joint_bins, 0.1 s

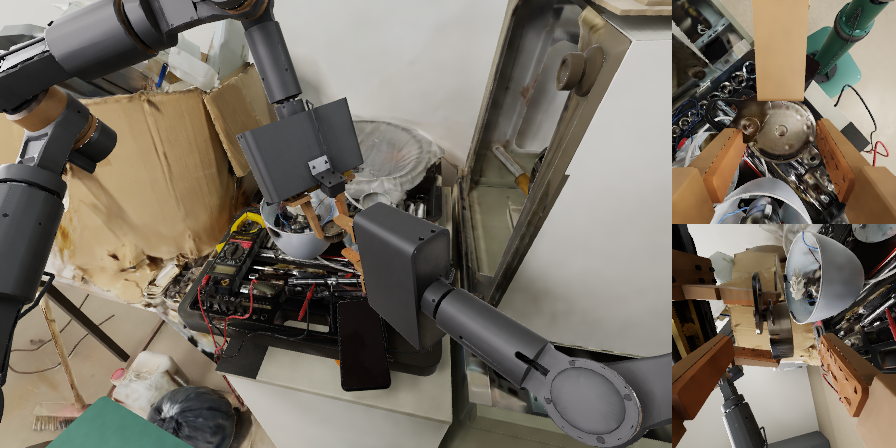R joints 16 95 143 106 -20 -55 37, 415 148 208, 51 83 -21, -10 -18 -98, 46. L joints -36 66 -2 -86 -134 88 53, 433 178 212, -23 -37 -90, -85 52 0, 37. Base. Head 24 43. Camera 140 23 506, 66 34 -67, 39 -92 -7

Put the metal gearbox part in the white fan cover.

128 128 128 127 128 129 128 161 128 128 128 128 128 128 128 116 128 128 128 128 128
